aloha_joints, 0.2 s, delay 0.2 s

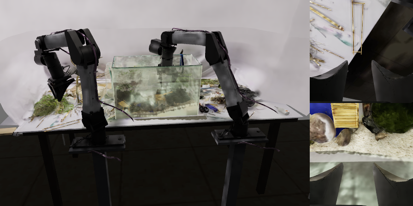R joints 46 119 116 -81 6 48, 272 -17 148, 16 1 -99, -4 -100 -2, 52. L joints 47 91 81 -87 10 106, 171 498 148, 5 -21 -98, -85 -52 7, 42. Camera -911 157 578, 91 -9 -40, -10 -100 0
[0.818, 1.580, 1.409, -1.522, 0.182, 1.849, 0.48, 0.805, 2.070, 2.032, -1.410, 0.107, 0.834, 0.60]

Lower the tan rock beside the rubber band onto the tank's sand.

[0.818, 1.580, 1.409, -1.522, 0.182, 1.849, 0.49, 0.760, 1.836, 2.147, -1.484, 0.166, 0.766, 0.61]
